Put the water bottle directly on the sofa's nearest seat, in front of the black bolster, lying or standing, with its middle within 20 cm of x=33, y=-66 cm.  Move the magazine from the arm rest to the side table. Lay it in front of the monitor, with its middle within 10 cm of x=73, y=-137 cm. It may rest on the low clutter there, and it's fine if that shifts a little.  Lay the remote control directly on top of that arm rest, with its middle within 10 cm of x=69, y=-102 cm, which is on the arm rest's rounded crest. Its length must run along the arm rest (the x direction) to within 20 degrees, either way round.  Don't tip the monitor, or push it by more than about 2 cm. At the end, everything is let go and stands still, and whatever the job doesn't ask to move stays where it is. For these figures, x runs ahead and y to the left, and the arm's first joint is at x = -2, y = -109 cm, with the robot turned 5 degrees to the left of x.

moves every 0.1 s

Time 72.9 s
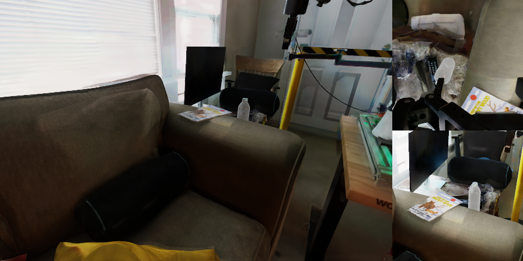C525 R589507457501599514455513412088e672403373

R495509511499502500500
R490517522497503500500
R485525533496505501500
R486521529496504500500
R484523532496505500500
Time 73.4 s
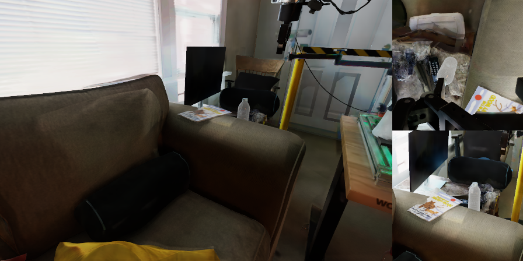C525 R586513463502599512452511413088e666402379

R482524534495505501500
R480526538495505501500
R485520530496504501500
R485522532496503501500
R484524534496504501500
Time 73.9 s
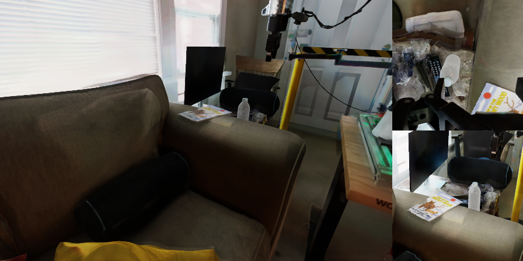C525 R581521473502600507446507416088e653402391

R482526538496504501500
R481530540496504501500
R481534541496504501500
R481535540496504501500
R482538539496504501500
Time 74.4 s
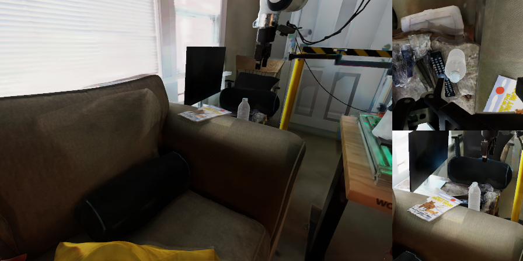C525 R575532485501600503441503419088e640407403

R482539537497503501500
R484538534498502501500
R487529526
R489525522
R490520518499501501500
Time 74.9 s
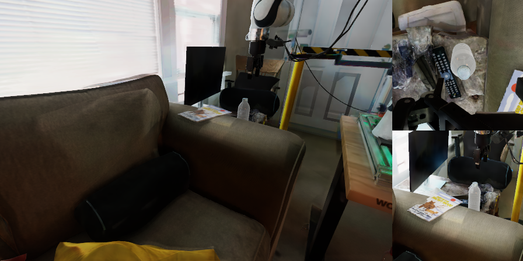C525 R571544494502600501439502421088e629414413

R491518516
R492516514
R494515512
R494513510
R495511509
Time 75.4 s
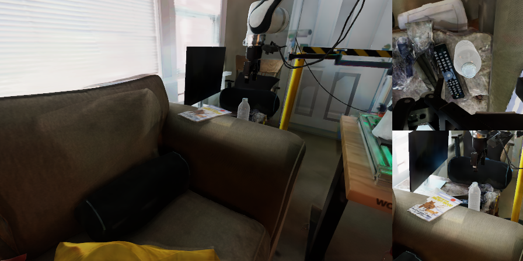C525 R570549498502600501438502422088e625417417

R495510508
R495509508499500502500
R494509507
R495507506
R496504504
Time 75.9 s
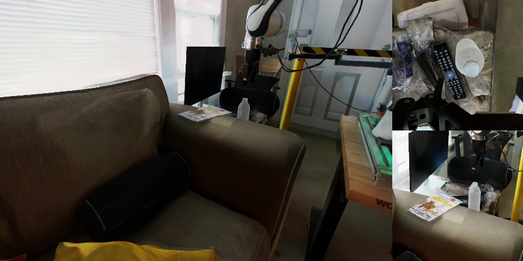C525 R569552500502600500438502422088e623419419

R496502503
R497501502
R497501502
R498501502
R498501502
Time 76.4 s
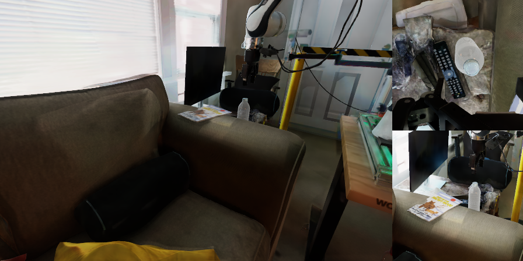C525 R568552500501600500438501422088e623420420

R499501501
hold
hold
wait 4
R500513501
R499526502
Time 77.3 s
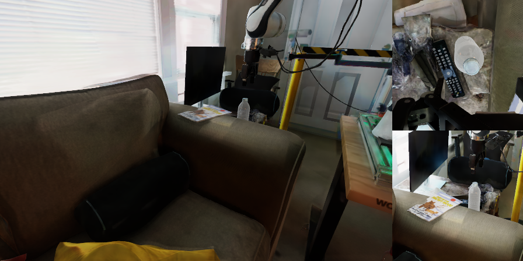C525 R568554500500600500438500422088e623421421

R499538503500501500492
R498544504500500500492
R498542504500500500492
R497537505
R497529505
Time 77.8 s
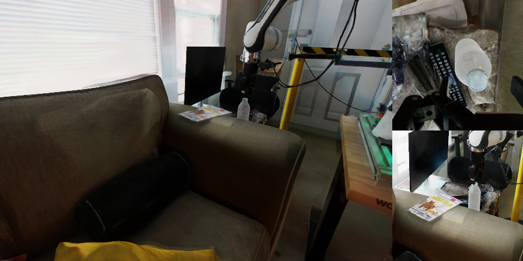C525 R568568501501600500437500422078e618427426

R497522504
R497515503
R498509503
R498504502
R499501501
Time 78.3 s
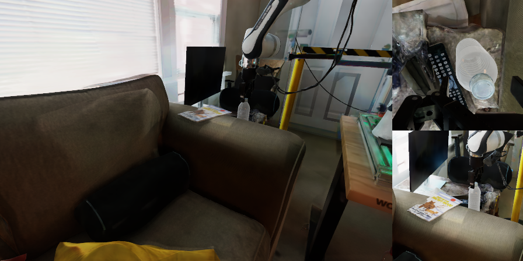C525 R567574502501600500437500422078e616431428

hold
hold
R500500500500500500460
R500500500500500500460
R500500500500500500460
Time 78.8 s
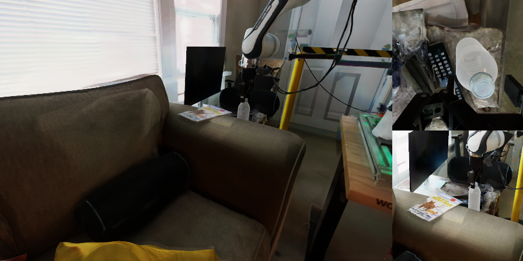C525 R567574502500600500437500422060e616431429

R500500500500500500460
R500500500500500500460
R500500500500500500460
R500500500500500500466
R501500500500500499471
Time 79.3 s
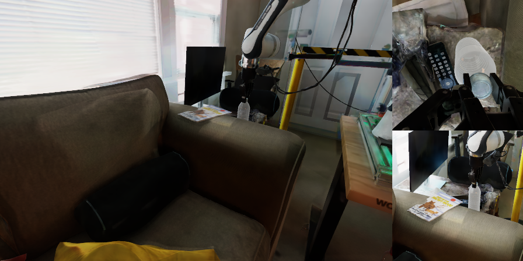C525 R567574502500600500438500422029e616431428

R501500500500500499471
R501500500500500499471
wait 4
R501480500
R501459500
R502439498
R503422495
R507415488
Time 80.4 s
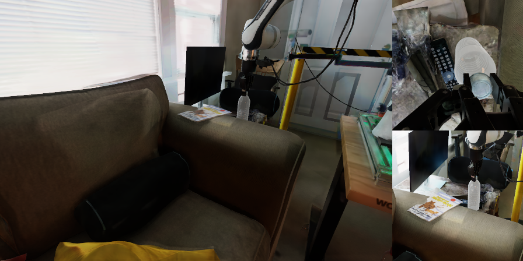C525 R566565503501600499438500422029e618427426

R511414482
R516418475
R520422470
R521425467
R522426466
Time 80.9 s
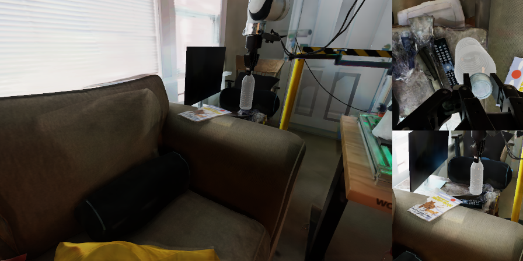C525 R568535499501600499438500421029e629414414

R518446473
R515465479
R512483486
R509493490
R507496492
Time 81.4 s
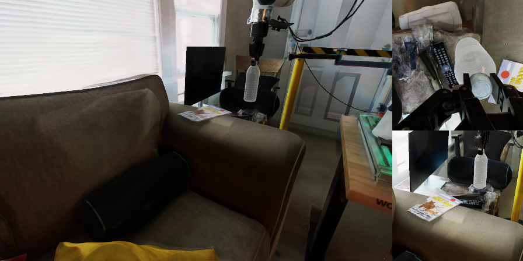C525 R571525494501600499438499421029e636409408

R506494494
R504492495
R503492496
R502494497
R501497499
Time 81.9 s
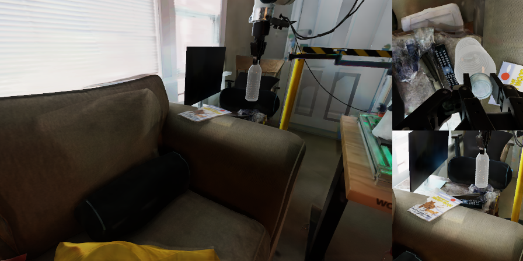C525 R573524493501600500438501422029e637408406

hold
R499502501
R499502502
R498502502
R498502503
R498502503
R498502503
R498502502
R499502502
R499502502
R499501502
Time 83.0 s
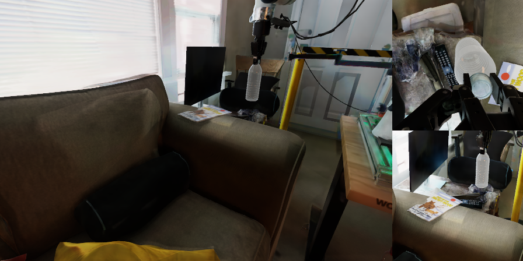C525 R573524493501600500437501422029e638408405

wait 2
R499499501
R499499501
R493498487
R487498474
R482498461
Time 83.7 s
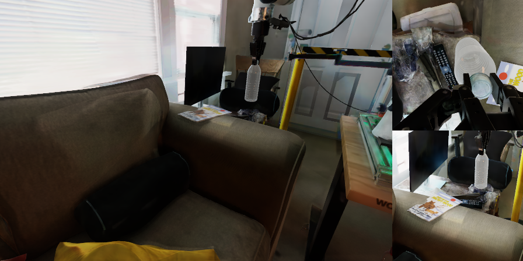C525 R571524491501600500438501422029e637408405

R487498463
R490497459
R492496456
R492495452
R495495460
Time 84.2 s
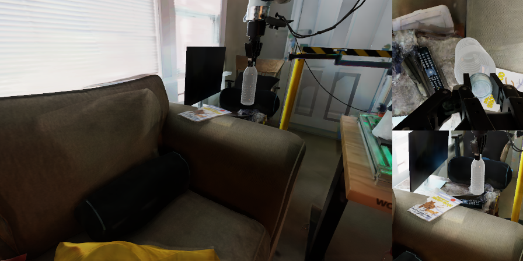C525 R563525477502600500438501422029e638407401

R495495458
R494495457
R492495452
R495496461
R495496460
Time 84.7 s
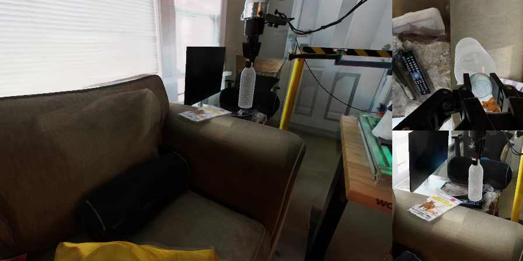C525 R557524463502600499438501422029e640405397

R495496459
R493496454
R496496462
R495496461
R495496460
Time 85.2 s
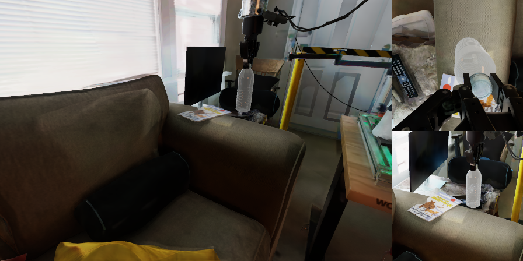C525 R551524450502600499438501422029e641404393

R492496455
R496496464
R495496462
R495496461
R493496457
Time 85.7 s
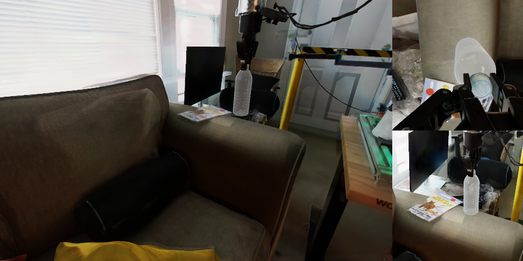C525 R546523436502600499438501422029e641404390

R496496465
R496496464
R495496462
R493496457
R496497466
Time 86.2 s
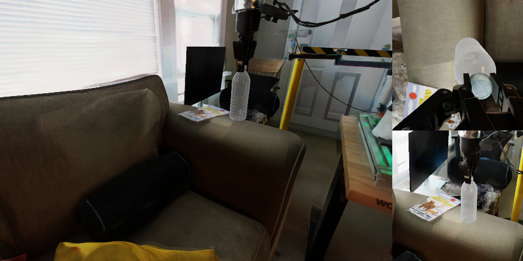C525 R540523422502600500438501421029e641404388

R495497465
R493497464
R490497459
R493497468
R491499467
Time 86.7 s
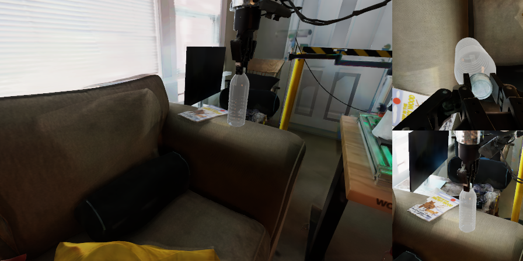C525 R536523409501600500438501421029e640404386

R489501466
R487502465
R483506461
R481510459
R483511465
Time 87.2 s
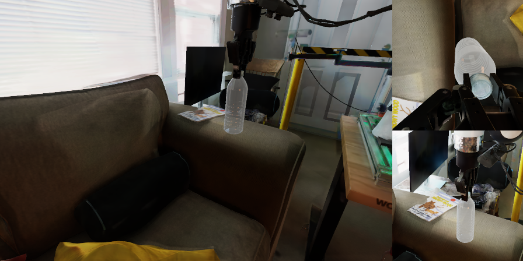C525 R531524394501600500438501422029e637404385

R483515465
R483518465
R486516472
R486521472
R485525471
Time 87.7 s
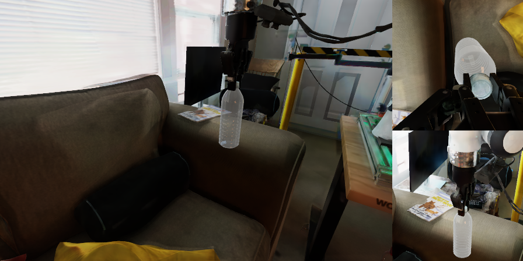C525 R526530383501600500438501421029e631406385

R488521477
R488527476
R488531477
R491526482
R492532482
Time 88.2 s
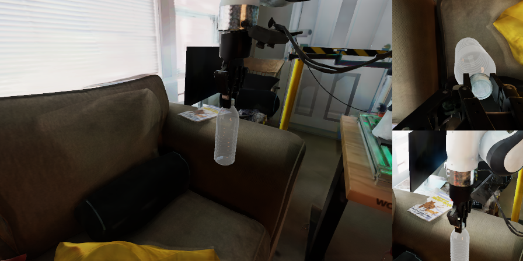C525 R522540374501600500438501421029e621411385

R492536483
R493533486
R494538488
R495541491
R495540493
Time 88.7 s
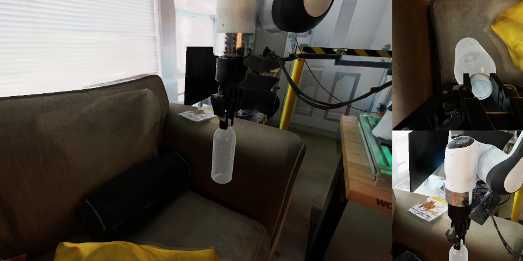C525 R520554369501600500438500421029e612416386

R496544495
R497546497
R498548498
R499535499
R499536499
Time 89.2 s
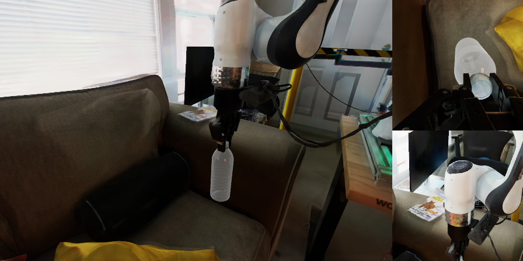C525 R520570368501600500438500421029e602424386

R498537500
R499542500
R500534500
R500538500
R499540500
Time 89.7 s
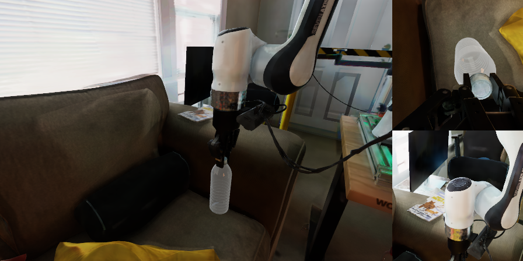C525 R520582368501600500438500421029e595432386

R499545500
R500536500
R500537499
R500534500
R499532500
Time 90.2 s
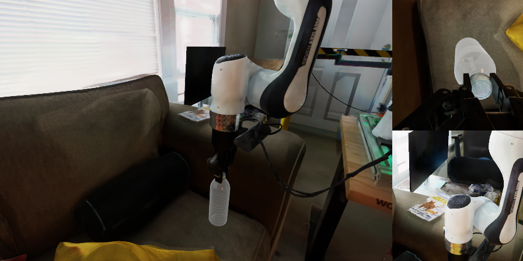C525 R519598368501600500438500421029e588442385

R500528500
R500524500
R501520501
R501517501
R502514501
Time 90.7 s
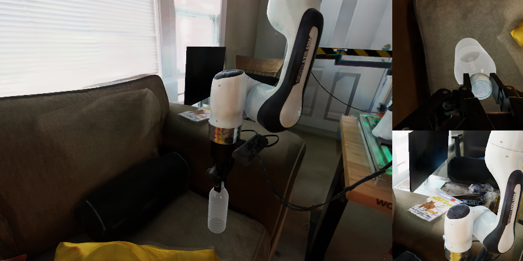C525 R519606368501600500438500421029e584449384

R502512501
R502510501
R503510501
R503510501
R504509501
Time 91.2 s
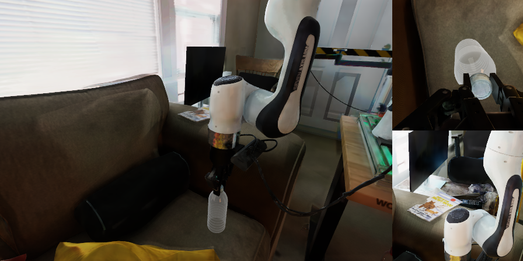C525 R519609368501600500438500421029e583451384

R504507500
R504504500
R503502501501501500529
R504501501501501500529
R505502501501501500529
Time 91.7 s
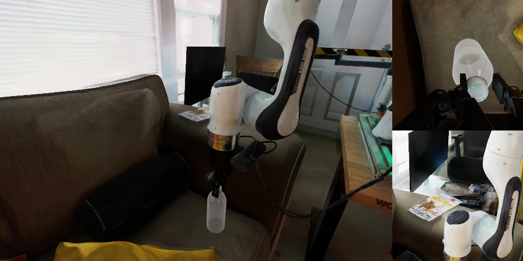C525 R518610368500600500438500421042e583453383

R506502501501501499521
R507502500500501499512
R507502500
R506502501
R506502501
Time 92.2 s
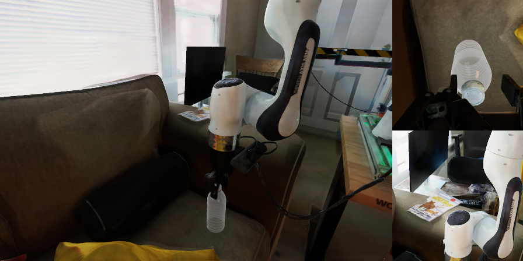C525 R519611368500600500437500422059e583453383

R504501501
R502500500
hold
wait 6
R500476503
R501453505
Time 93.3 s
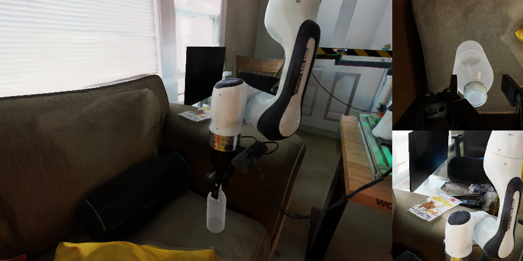C525 R519609368500600500437500422059e584451383

R502431508
R506416510
R510411511
R513412512500499497500
R515420515499499497500
